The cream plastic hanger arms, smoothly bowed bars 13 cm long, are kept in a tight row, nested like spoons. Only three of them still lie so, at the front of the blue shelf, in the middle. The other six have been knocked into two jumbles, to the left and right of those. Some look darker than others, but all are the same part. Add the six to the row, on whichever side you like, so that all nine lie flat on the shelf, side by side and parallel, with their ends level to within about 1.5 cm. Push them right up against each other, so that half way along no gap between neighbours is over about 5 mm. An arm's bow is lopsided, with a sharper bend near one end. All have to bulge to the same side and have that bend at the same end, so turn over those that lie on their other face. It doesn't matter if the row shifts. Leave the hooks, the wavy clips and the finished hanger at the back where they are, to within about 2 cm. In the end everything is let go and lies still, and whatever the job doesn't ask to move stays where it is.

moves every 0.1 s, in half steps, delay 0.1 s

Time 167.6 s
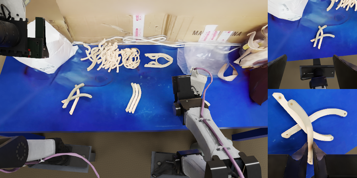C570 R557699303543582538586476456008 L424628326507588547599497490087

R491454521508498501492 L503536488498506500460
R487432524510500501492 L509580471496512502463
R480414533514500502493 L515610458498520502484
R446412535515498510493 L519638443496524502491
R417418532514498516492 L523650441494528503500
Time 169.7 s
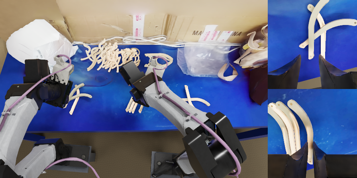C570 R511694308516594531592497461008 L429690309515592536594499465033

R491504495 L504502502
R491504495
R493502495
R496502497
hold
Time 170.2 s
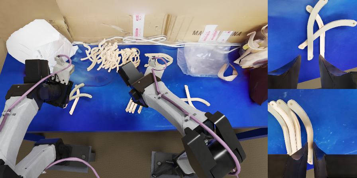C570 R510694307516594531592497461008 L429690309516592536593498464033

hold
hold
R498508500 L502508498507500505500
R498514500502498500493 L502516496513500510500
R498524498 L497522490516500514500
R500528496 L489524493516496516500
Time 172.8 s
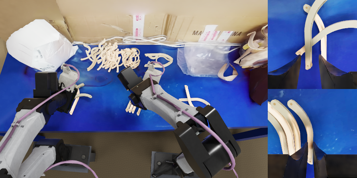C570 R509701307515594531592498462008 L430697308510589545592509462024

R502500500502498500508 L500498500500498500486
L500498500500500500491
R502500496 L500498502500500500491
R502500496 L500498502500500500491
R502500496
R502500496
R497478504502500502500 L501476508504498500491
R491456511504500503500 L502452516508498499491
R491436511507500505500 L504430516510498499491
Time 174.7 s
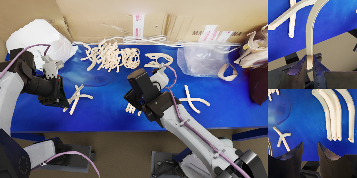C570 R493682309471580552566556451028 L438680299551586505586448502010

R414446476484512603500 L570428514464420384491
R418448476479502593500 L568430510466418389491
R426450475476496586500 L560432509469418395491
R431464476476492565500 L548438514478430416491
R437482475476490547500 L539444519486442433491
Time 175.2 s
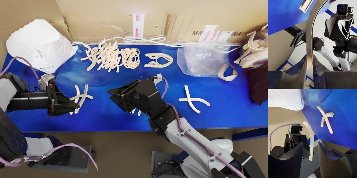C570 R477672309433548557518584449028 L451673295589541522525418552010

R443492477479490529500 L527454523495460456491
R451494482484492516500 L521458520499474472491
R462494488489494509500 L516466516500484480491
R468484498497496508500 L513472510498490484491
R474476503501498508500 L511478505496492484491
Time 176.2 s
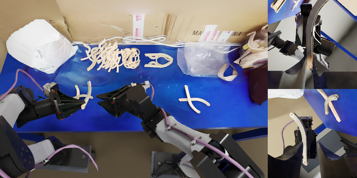C570 R467675304424544548508580440028 L456669297589525539496420560010

R487470510505498505500 L504486502505498493491
R487470510505498505500 L502486502507498493491
R487472510505498505500 L502486502505498493491
R487470510505498505500 L502486502507498493491
R487472510505498505500 L502486502505498493491
R487472510505498505500 L502486502505496493491
R487472510505498505500 L502486504505496493491
R487470510505498505500 L502486504505496493491
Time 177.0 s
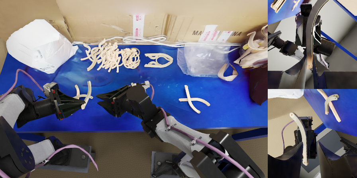C570 R467675304424544548508580440028 L457669297589525539496420560010

R487472510505498505500 L502486502505498493491
R489476507503498506500 L504486502505498493491
R491482505 L502486502507498493491
R491482505 L502486502505498493491
R491482505 L502486502507498493491
R491482505 L502486502505498493491
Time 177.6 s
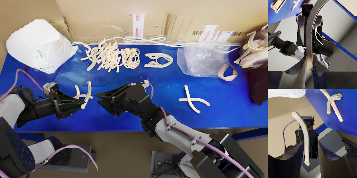C570 R467673305424543549508580441028 L457668297589525539496420560010

R491480505 L502486502505498493491
R492484503 L502486504505498493491
R494486501 L502486504505498493491
R494486501 L502486504505498493491
R494486501 L502486504505498493491
R494486501 L502486502505498493491
R494486501 L502486504505498493491
R494488501 L502488504505498493491
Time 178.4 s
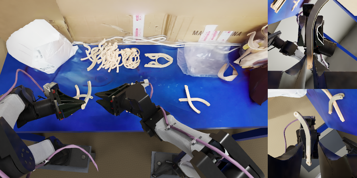C570 R466672306424542549507580441028 L457668297589525539496420560010

R496490500 L502486504505498493491
R498494500 L502486504505498493491
R498496500 L502486504505498493491
R498496498 L502486504505498493491
R488498499498496504500 L502486504505498493491
R480500498497494510500 L502488502505498493491
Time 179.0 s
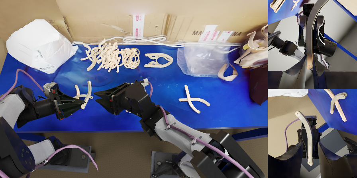C570 R466671306423541549506581441028 L457668297589524539495420559010

R468504498495492511500 L500492502503498496491
R463508492493490509500 L500496500
R463506490495492505500
R467502492496494502500
R475500495
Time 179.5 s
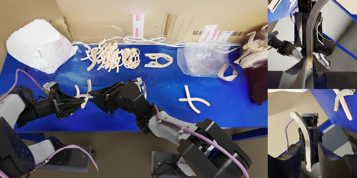C570 R459672306419537546504580441028 L457667298589521540493419559010

R482500498
R490502499
R494504499
R498504502
hold
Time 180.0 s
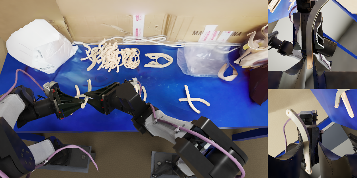C570 R457671306418537544504580440028 L457667298589521540493419558010

hold
hold
hold
hold
hold
hold
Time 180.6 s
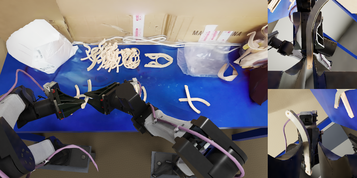C570 R456672306418537544504580440028 L457667297589521540493419558010

hold
R500500500500500500472
R500500500500500500472
R500504496498500500488
R499504494498498500490
R501506494498498500490
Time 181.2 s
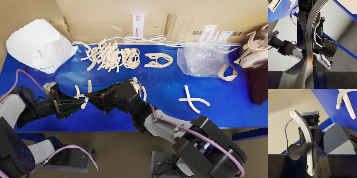C570 R456671306419537545504581441010 L457667297589521540493419558010

R501506494498498500490
R501506494
R501506494
R501506494
R501506494
R501506494
R501506494
R501506494
R501506494
R502506496
R502506496
R502506496
R502506496
R502508496
R502506496
R502506496
R502506496
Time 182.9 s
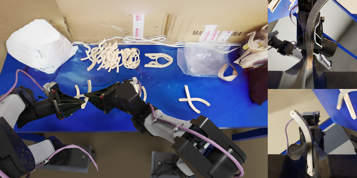C570 R456671307418536545503581441010 L457667297589521540493419558010

R502506496
R502506496
R502506496
R502506496
R502506496
R502506496
R502506496
R502506496
R502506498
R502506498 L500498500500500500516
R502506498 L500498500502500500516
R502504498 L500500500502500500513
R500496502
R500496502
R500496502
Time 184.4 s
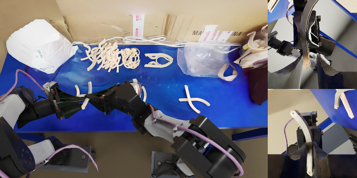C570 R456672306419537544503579439010 L457666298589520541492418557025

R514502500502500498490 L491502505
R528508497500500496490 L483500510497498504500
R540506497 L473502511501500506500
R546500498 L465498514507498507500
R553504502506502483490 L462504517520504514500
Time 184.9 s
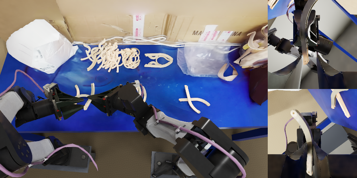C570 R460675304419540543504577437010 L455666297590520539491422562025

R554492514511506474490 L465514510531514524500
R558484527520508453490 L467526508547528541500
R560484543528510434490 L470536506559540551500
R558474565540504415490 L468544506572554566500
R560468579546498402490 L467550508581564573500
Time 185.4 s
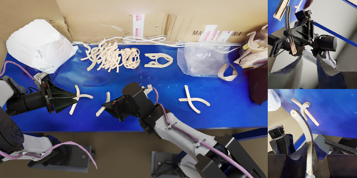C570 R472684301439569538529564429010 L449667302590525537509409541025

R564474581547486390490 L465554508588574578500
R566490579542476378490 L461558511590578578500
R573502574533468375490 L455558514592580577500
R575504573529462378490 L448556518594582577500
R565506567526464400490 L444552523594584577500
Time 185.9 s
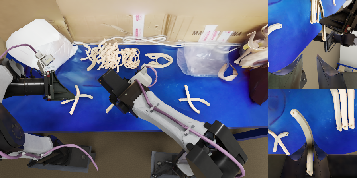C570 R485686307495591540577529443010 L443675307585548519552418475025

R554510560523468421490 L441546527594586577500
R538512548520480449490 L443542527583580572500
R523512540516488470490 L445536525572572566500
R512506533516492484490 L456542515553556552500
R511506523511494489490 L464550502537544542500
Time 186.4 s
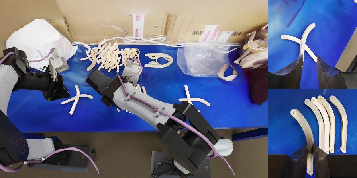C570 R491693313523585547590500457010 L436681314568571516548473417025

R514504514509496489490 L475556491518528530500
R512500515507498489490 L482552486509516521500
R512494515507498491490 L488542487502508514500
R510492515507498491490 L490536485497504510500
R510490515507498493490 L493526489497502508500
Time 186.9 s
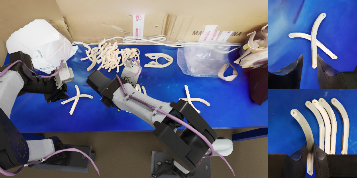C570 R492695313524585548591498458010 L434689315562577517537490408025

R510490515507498493490 L492522487495502509500
R510490515507498493490 L492518487495502507500
R510490515507498493490 L493516489495502507500
R508490515507498493490 L493516489495500507500
R508490513507498493490 L493516489495500507500
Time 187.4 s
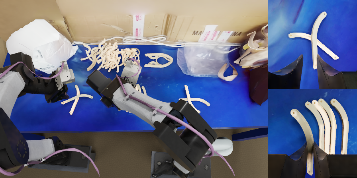C570 R492694314524584548591498459010 L434690315561577517537491407025

R505492511505500495491 L493516489495500507500
R503494510 L493514489495500507500
R501494510 L493514489495500507500
R501494508 L493514489495500507500
R501494508 L493514489495500507500
R501494508 L493514489495500507500
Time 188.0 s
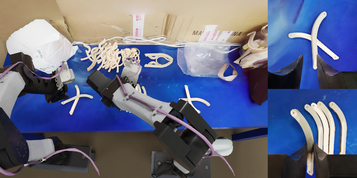C570 R493694314525583550591497459010 L434690315561577517537491407025

R501494508 L493512491495500507500
R501494508 L495510495
R501494508 L498506496
R499496506 L500504496
R499496506 L500504496
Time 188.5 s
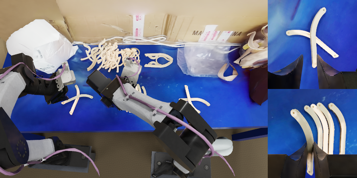C570 R493694314526582550591496459010 L433692314559579515536491407025

R497496506
R497496504
R497496504
R497496504
R497496504
R497496504
R497496504
R497496504
R497496504 L496492497508498501500
R498496504 L491482495518494500500
L488472487529494505500
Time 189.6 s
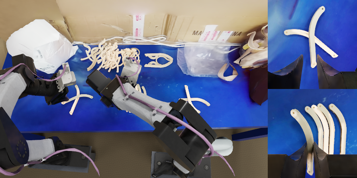C570 R493694315526582551591496459010 L433693313559579515536490407025

L484464486539494505500
L486472484539496505500
L488480485535498506500
L495494495525500503500
L498504502514502500500
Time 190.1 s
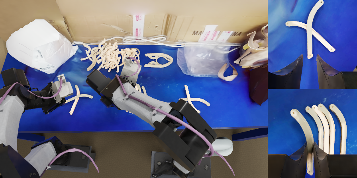C570 R493694315526582551591497459010 L430689308554578532541509409025

L502508504506502497500
L502508502
L502504502
hold
L502496504
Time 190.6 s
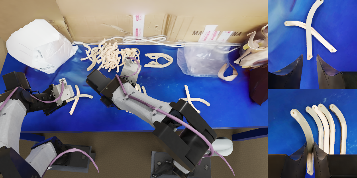C570 R493693315526582551591497459010 L430691308553578535540513409025

L502494504
L502494504
L502494504
L502494504
L502494504
L500496502
L498496502
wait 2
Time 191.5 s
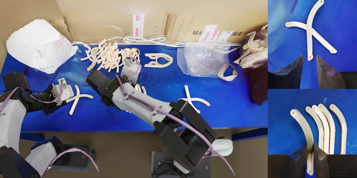C570 R493693315526582551591497459010 L430691308554576535540514409025

hold
R500490502501500510491
R503480506500500520491
R503474506498496534491
R506472497495494545491
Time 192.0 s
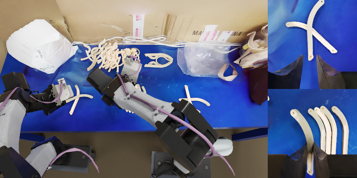C570 R492692317522582552591502459010 L430691309554576536540514409025

R505484487495488543491
R500496480495484539491
R497516474491484525491
R495526472490486513491
R493528475491490507491
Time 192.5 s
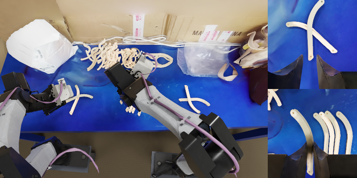C570 R494689319501584554590523462010 L430691309554576536540514409025

R493526479493492505491
R496522480492494503491
R500520480492496503491
R500520482492496503491
R500520482492496501491
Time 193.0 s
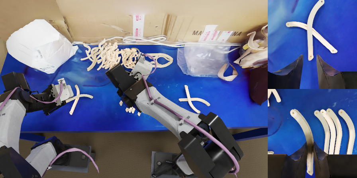C570 R493691318499585553590524464010 L430691309554576536540514409025

R500518482494496501491
R500518484494496501491
R502518484494498501491
R502518484494498503491
R502518484494498503491
R502518484494498501491
R500516484494496503491
R500516486494498503491
R500516486494498503491
R500516484494498503491
R500516484494496503491
R500516484494498503491
R500516484494498501491
R500516484494498503491
R502516486494498503491
R502516484494498501491
R500516484494498503491
R500516484494498503491
R502516486494498503491
R502516484494498501491
R500516484494498503491
R500516484494498503491
R502516486494498503491
R502516486494498501491
R500516484494498503491
R500516484494498503491
R502530480494498503491 L500508502
R501542474492498503491 L498514504
R503550471492498503491 L498526502
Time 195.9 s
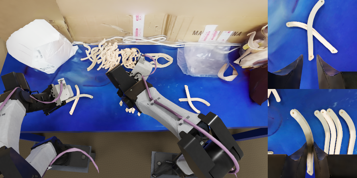C570 R493691318498584554590525464010 L430691309554576536540515409025

R499552474492498503491 L500538498
R497548476492498503491 L505544491494502497500
R497544476490498501491 L506544487493502495500
R497536476492498503491 L506536487494502497500
R497530478492498503491 L506530487494502497500
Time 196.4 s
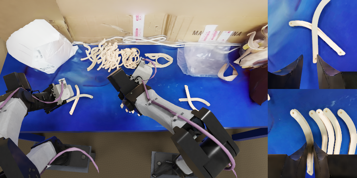C570 R493698317499585553590524464010 L429695311553576538540517410025

R496518482492498503491 L506522487494500497500
R495510489492498503491 L508520487494500497500
R495508489492498503491 L508518487494500497500
R493506491495498505491 L508516487494500497500
R491504493497498506491 L508516485494502497500
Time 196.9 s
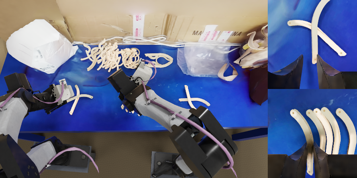C570 R494699317500585552590523464010 L429696311553576538539517410025

R491504493497498506491 L508516487494502497500
R491504493497498506491 L508516487494500497500
R491504493497498506491 L508516487494500497500
R491504493497498506491 L508516487496500497500
R493504493 L508516487
R497504492 L506516487496502497500
R499504494 L506514487
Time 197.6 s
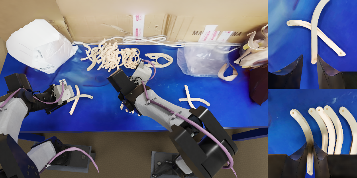C570 R493699316497586552590525464010 L429696311554576538539517410025

R502504496 L506514487
R502504496 L508514487494500497500
R502504496 L508514487494500497500
R502504496 L508514487494500497500
R503504496 L508514487494500497500
R503504496 L506514487494500497500
R503504496 L508516487494500497500
R503504496 L508514487494500497500
R503504496 L508514487494500497500
R503504496 L506514487494500497500
R502502496 L508514487494500497500
